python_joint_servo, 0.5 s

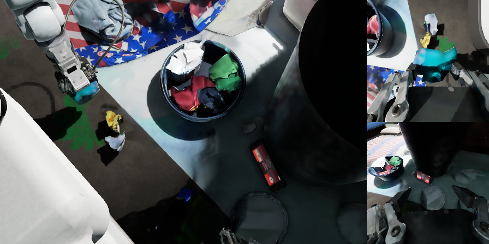R joints -121 48 42 113 33 -2 -6, 297 -338 223, 78 20 -60, 26 -96 2, 101. L joints -40 -53 149 -115 -46 0 -4, 221 239 165, -4 -27 -96, -99 16 0, 63. Camera 131 -250 1352, 18 20 -96, 73 -68 0
right.servo_j([-2.112, 0.843, 0.737, 1.979, 0.568, -0.040, -0.100])
right.gripper.move(0.101)
left.servo_j([-0.704, -0.930, 2.600, -1.998, -0.803, 0.005, -0.077])
left.gripper.move(0.063)

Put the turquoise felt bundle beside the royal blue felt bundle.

left.servo_j([-0.661, -0.977, 2.495, -2.033, -0.904, 0.092, -0.105])
left.gripper.move(0.023)
